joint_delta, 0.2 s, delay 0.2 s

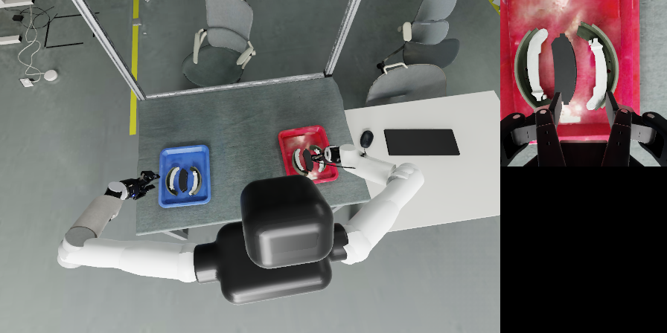R joints -61 -53 92 -96 -8 39 36, 413 -319 124, 30 1 -95, 3 -100 0, 52. L joints -65 75 -102 -81 -120 -1 34, 366 443 179, 42 -46 -78, 52 -59 62, 57. Camera -34 47 1260, 36 -2 -93, -11 -99 -2

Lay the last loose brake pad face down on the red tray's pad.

R484371463440523445565501 L500500500500500500500501
